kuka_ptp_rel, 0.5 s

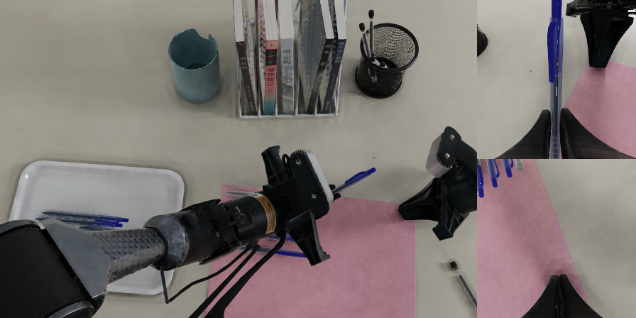R joints -18 119 -54 49 62 -110, 288 -240 14, -5 69 -72, 80 -40 -44, 0. L joints -53 114 -55 18 -22 -1, 288 -110 78, 41 -71 -57, -90 -39 -17, 8. Camera 3 -4 853, 40 2 -92, 1 -100 -2

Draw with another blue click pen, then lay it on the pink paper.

R: PTP_REL {A1 -0.06, A2 -0.08, A3 -0.04, A4 -0.10, A5 0.10, A6 0.08}
L: PTP_REL {A1 -2.99, A2 -5.82, A3 -2.00, A4 -3.31, A5 24.89, A6 12.47}
L: GRIP(0.0)
